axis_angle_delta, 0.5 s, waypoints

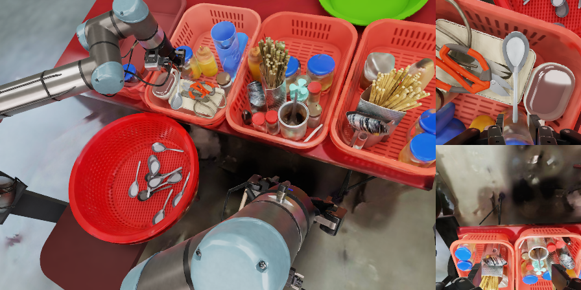R 371 -560 431, 48 -2 -88, -1 100 -3, 88. L 667 -10 165, 11 4 -99, -36 93 0, 36. Camera 247 -594 973, 25 35 -90, 43 -87 -22

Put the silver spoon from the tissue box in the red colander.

left position: 1.2 0.3 -4.8; rotation: -0.23 0.97 0.03 0.1; gripper: 2.3
